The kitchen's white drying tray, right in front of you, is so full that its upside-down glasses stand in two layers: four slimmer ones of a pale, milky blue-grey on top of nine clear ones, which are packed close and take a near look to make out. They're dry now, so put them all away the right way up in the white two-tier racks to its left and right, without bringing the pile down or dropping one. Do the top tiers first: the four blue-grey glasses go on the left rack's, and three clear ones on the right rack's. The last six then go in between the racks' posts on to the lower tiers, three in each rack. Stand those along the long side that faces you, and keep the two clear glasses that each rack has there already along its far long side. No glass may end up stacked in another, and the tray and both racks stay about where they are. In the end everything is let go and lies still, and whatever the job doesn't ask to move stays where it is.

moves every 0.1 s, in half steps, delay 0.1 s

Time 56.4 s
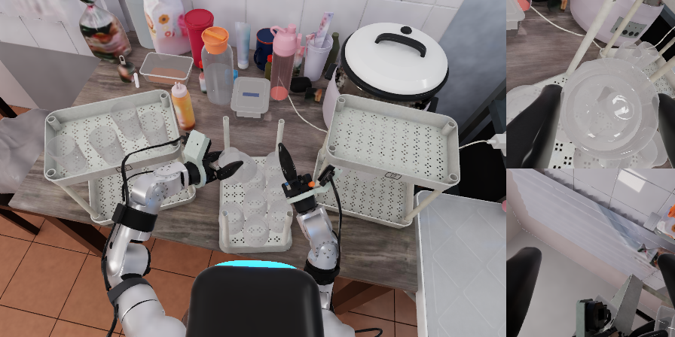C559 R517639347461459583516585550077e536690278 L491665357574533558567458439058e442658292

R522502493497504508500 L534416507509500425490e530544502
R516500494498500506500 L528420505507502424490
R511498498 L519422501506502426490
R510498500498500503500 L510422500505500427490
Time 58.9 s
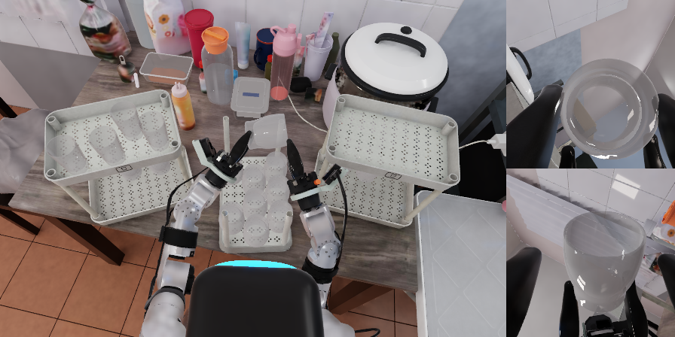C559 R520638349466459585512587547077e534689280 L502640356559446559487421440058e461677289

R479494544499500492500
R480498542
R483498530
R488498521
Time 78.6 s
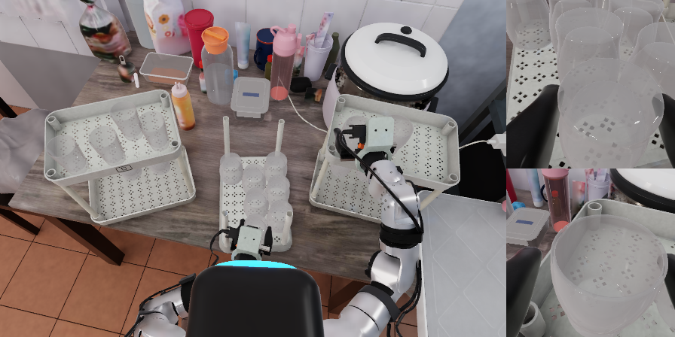C559 R560648366493530595600499507077e568654287 L505700327522536591597499477058e453687272

R501486478 L501468498
R501476471 L504452501503502495490
R502468470 L506442502507502490490
R504468471 L507442500509502487490
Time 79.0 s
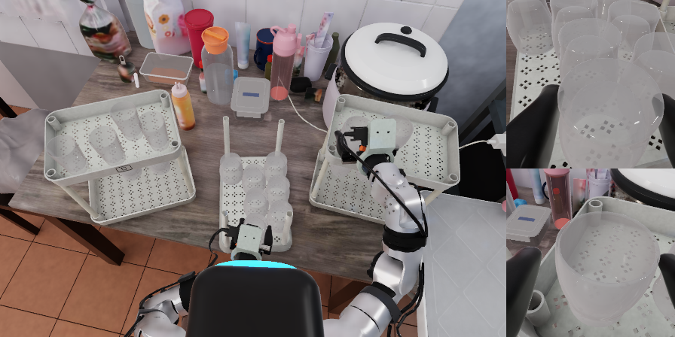C559 R560646362493531595600499508077e569654286 L505696327522536591597499477058e453686273

R505466469 L504442501512502487490e504500501
R504468471 L504442501515502486490e504502501
R503470472502498504500 L504442501517502487490
R495474479504496508500 L503442502518500488490
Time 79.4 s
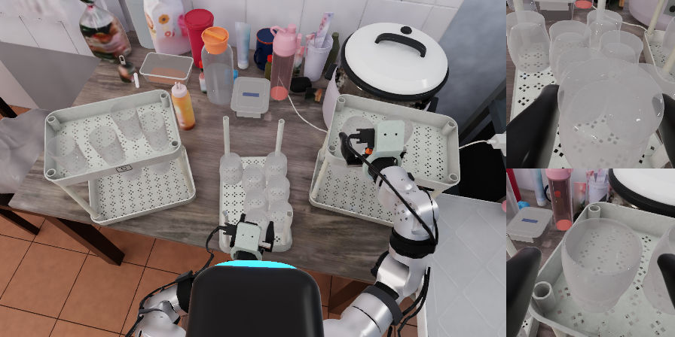C559 R560641358492531595600499508077e570652285 L506688326525529592597494476058e454686274

R490476483508494513500e513494485 L503442502518500488490
R477476491512490518500e513502485 L503436502519500487490
R468478497515486523500 L503432502520502485490
R452480505518480530500 L502424504523502482490
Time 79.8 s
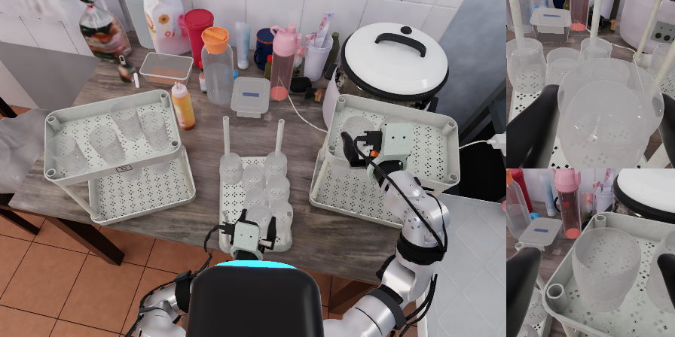C559 R559636355487525596599506512077e571652283 L507679326528520594596490474058e454686275

R449478506522480535500 L502420504525502479490
R445476508525478537500 L500414507526502474490
R445476508524480539500 L499412509525504471490
R445480505523480541500 L494412515523506465490
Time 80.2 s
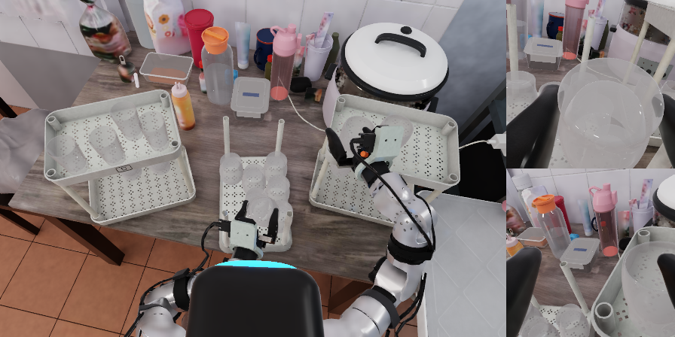C559 R549634356471510595594524526077e569658284 L507667327531505595594482471058e455685277

R447486502521482542500 L489414522521506461490
R449492496520484544500 L483422530514508456490
R453492491517484544500 L480432538509510453490
R457496484513484546500 L476446547503514448490
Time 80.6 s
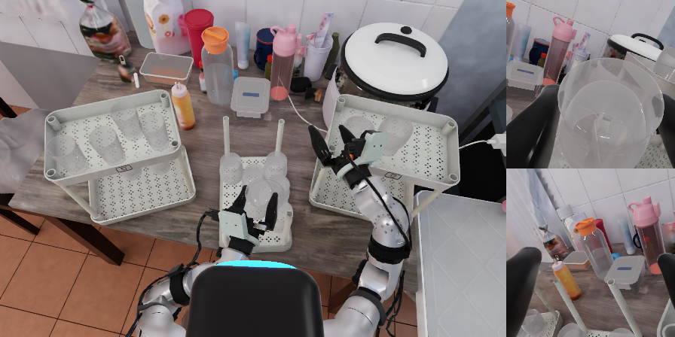C559 R538634357460491591581543540077e564668286 L506655330534489593586464464058e454684278

R460500481511484547500 L473454552498514444490
R465504477506484546500 L471460558493516441490
R469504475503484547500 L470462560491518437490
R473504473502482546500 L472462563489520433490
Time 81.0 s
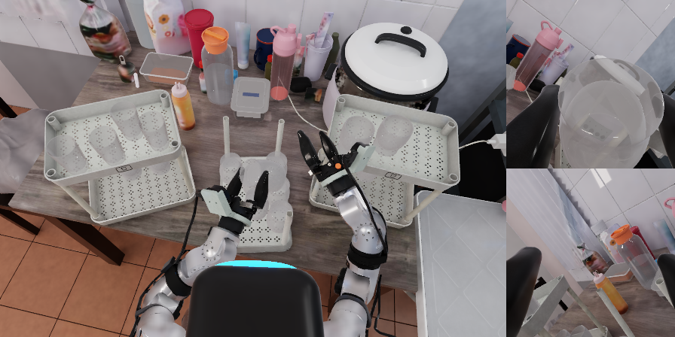C559 R531636354456475586561562549077e557679284 L502649339537481591568439460058e455684278

R474506471502482546500 L476458561490520431490
R475506473500482544500 L481452558494520429490
R474504474500480544500 L485450556494518429490
R472500480501482540500e447526489 L494448550497514432490
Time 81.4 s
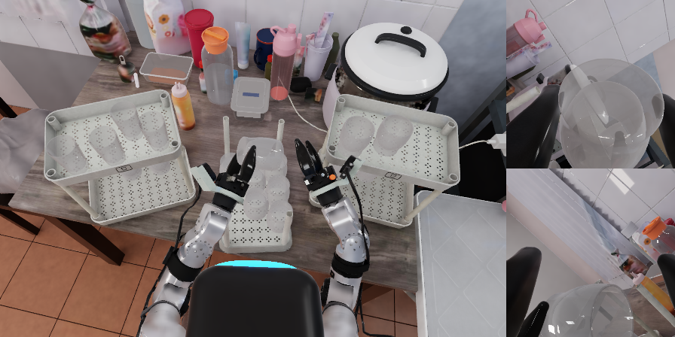C559 R526638350456463582536576554077e549686281 L499643350538473589533415460058e460683281

R470498486500482537500e446520493 L501448543499512433490
R471496496500486527500 L511456530501510444490
R472498505500490517500 L517464522503508455490
R478500507499494509500 L514474508505504476490
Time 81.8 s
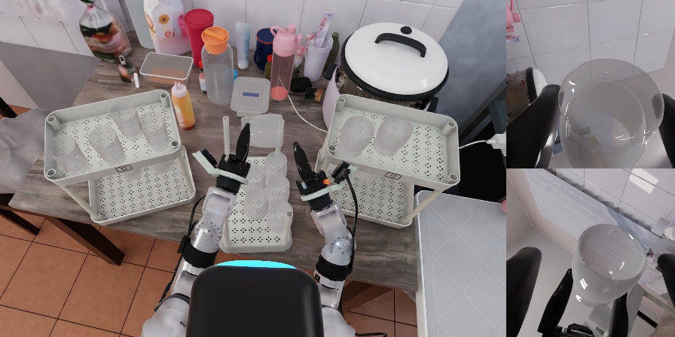C559 R523637348459453578513582556077e541689280 L500637357531463588497407462058e468681285

R482500502 L506480502505502489490
R486500500 L506480495507502497490
R484500498 L507478493508504499490
R484500498 L509478491508504499490
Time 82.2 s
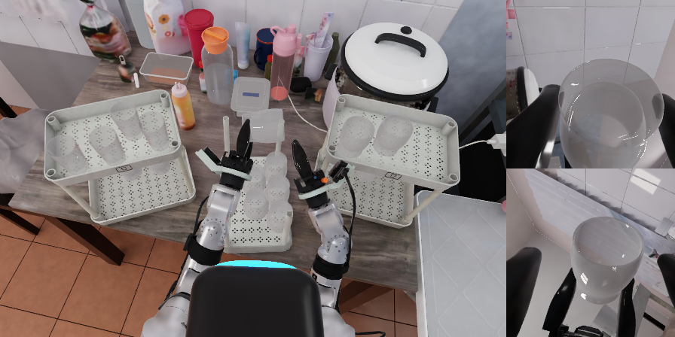C559 R523637349460452578510582556077e539689280 L500637359528462588490407463058e471680285

R485498497 L510478493508504499490
R490498497 L509484494506502499490
R494498498 L506490495
L504496498
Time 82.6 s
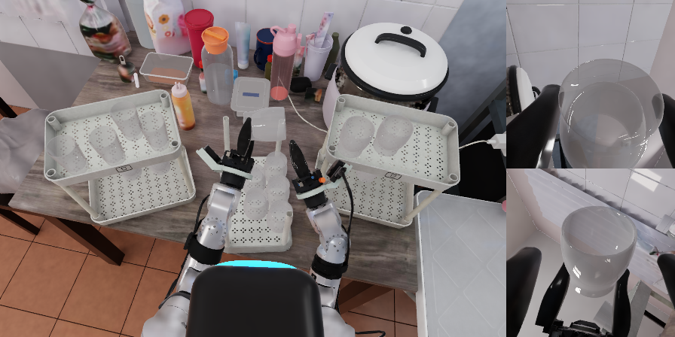C559 R521637349459452578510582556077e539689280 L501635358529459587489409461058e471680286

hold
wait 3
R489488519500496500500
R480476538500490500500
R474480547498490499500
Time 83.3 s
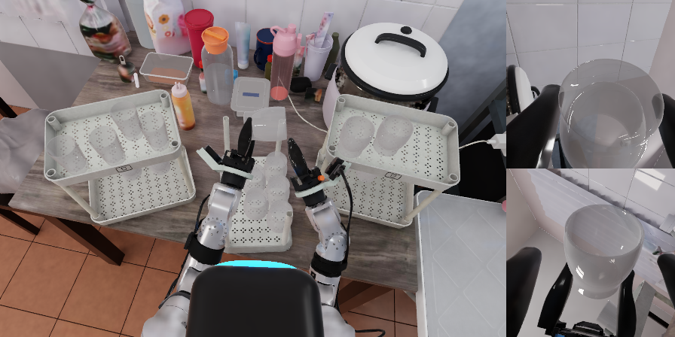C559 R519634350457451576509581558077e539688282 L501634358529459586489409460058e471680286

R474490547494494498500
R476494534
R483496524
R491502516
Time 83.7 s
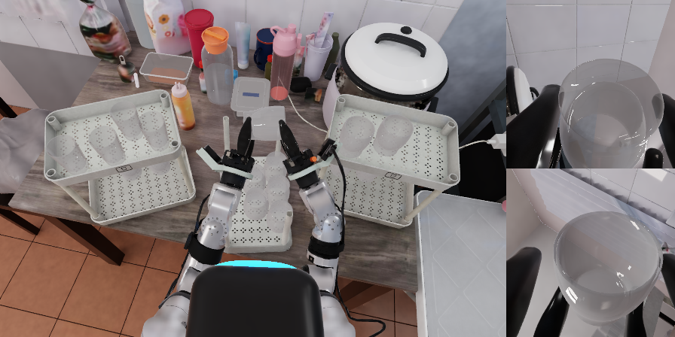C559 R515631357454452575507582557077e538682288 L501634358529459586489409460058e471680286

R495502511
R498502506500500500478
R500500503500500500478
R500498500500500500488e492498501
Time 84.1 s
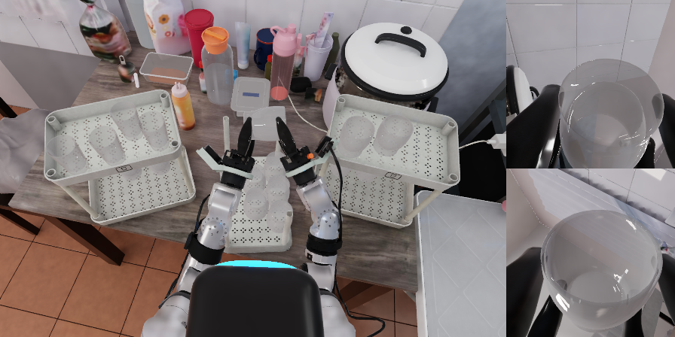C559 R514631358454452575507582556068e538681289 L501634358529459586489409460058e471680286

R500500500500500500488e492500501
R500498500500500500488
L500502500500500500514
L500502500500500500514
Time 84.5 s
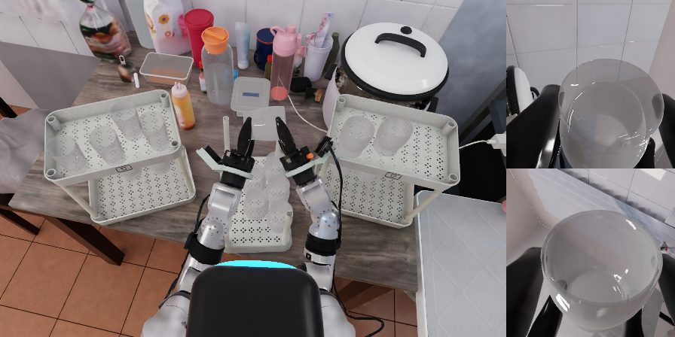C559 R514631358454453575507583556069e537681289 L501634358529459586489409460060e471680286

L500502500500500500510
R503494500
R503496500
R501496498
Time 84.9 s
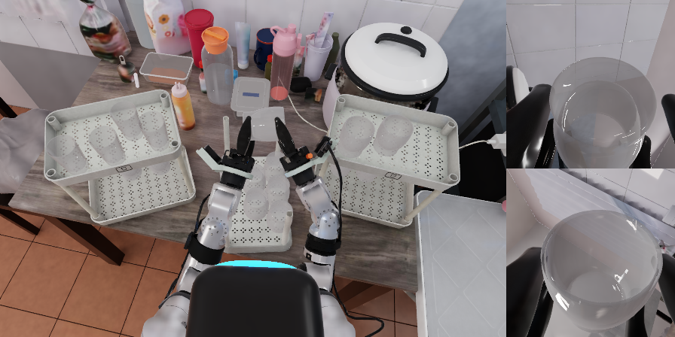C559 R513632359454454576508583555069e537681289 L501634358529458586489409459071e471680285

R528494498 L490512483
R557492499 L480520466
R578486504495510489490 L477520459503502507500
R584484513491522479490 L481514462506504512500
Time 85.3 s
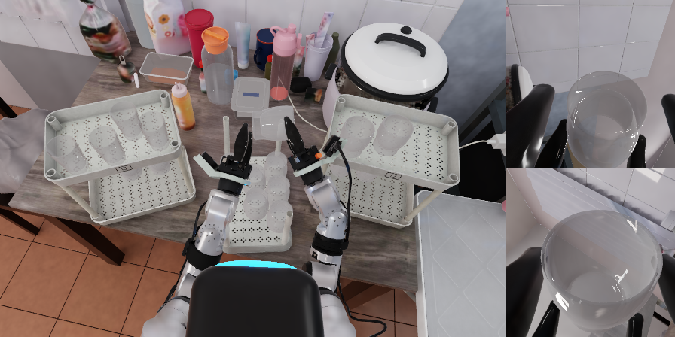C559 R520631359454454576510583556069e541680290 L499637355529459587489409461071e469682283

R588482518487532466490 L489516475511508525500
R590484522487538464490 L496520485514510535500
R591482521485540462490e538456512 L503524495519512546500
R593482522485544462490e533454512 L506530502518512550500
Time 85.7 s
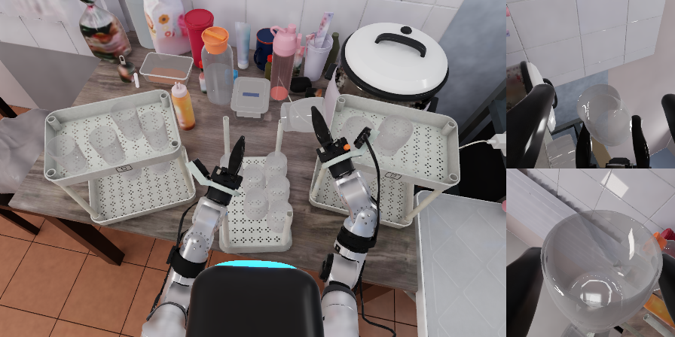C559 R535627362462468587537581546069e550674292 L497639350540458582504412453071e461684280

R597482515486546465490 L507538507519512553500
R602484512486550465490 L509536509520512554500
R598478504486548468490 L507542510519512556500
R600474498486548468490 L505544513519510556500
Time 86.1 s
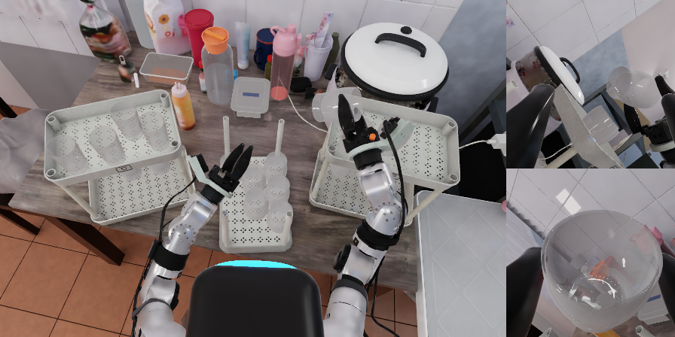C559 R551622364482480596564572527069e556665293 L499646351559465573527424441071e452680282

R600476490485548470490 L502552514518512554500e477472515
R602480484484548471490 L501558516518512554500
R601490479480548473490 L497566515515514555500
R605496474474548474490 L492568511514516556500
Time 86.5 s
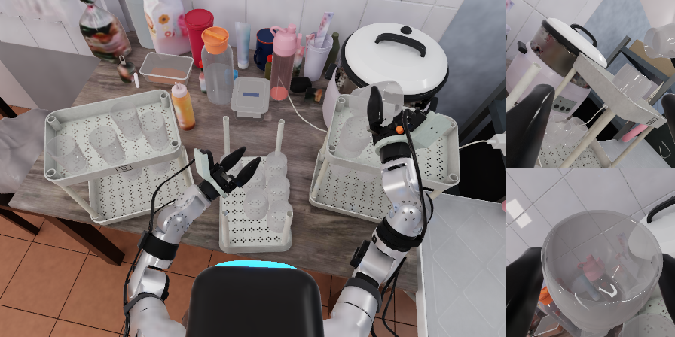C559 R568616362506489599581558501069e562656292 L502655352576481562543443430071e447675285

R603510473466548476490 L490570503510520554500
R602524474460546477490 L487570498509522553500
R594544479453542479490 L484564491509522553500
R588554480452540481490 L480556486509524553500
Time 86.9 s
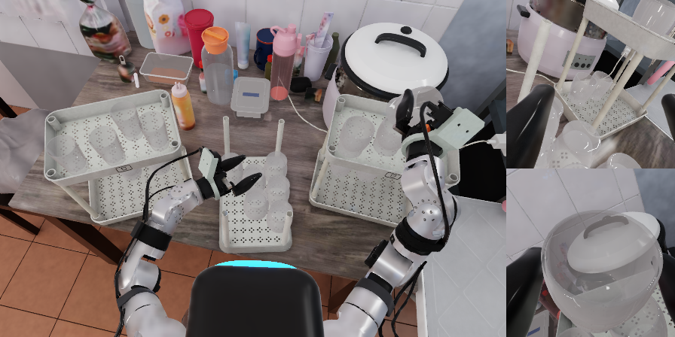C559 R584616357531504595586542470069e566648289 L502668351587505549548465420071e444669288

R575558485454536485490 L481550482508524550500
R565558485458532487490 L481546482507524549500
R556556486464526489490 L481544482508522547500
R552554486468524490490 L482540484507522545500
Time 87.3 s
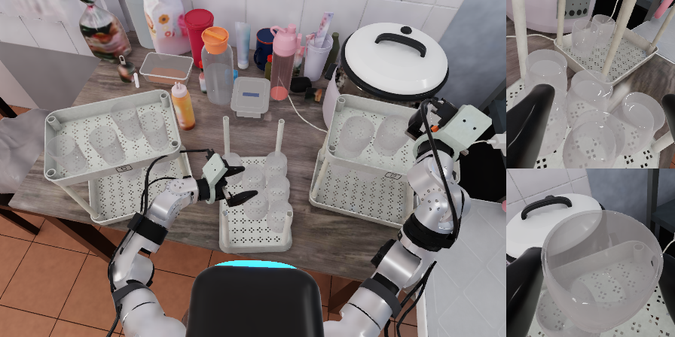C559 R595625355548523585582523447069e567643287 L501678346589532534541483410071e442663290

R546556487471524489490 L487536488508518537500
R544558487471524489490 L490532493508516533500
R538562488475522490490 L493528500509510526500
R533570489477520491490 L497522505508506520500
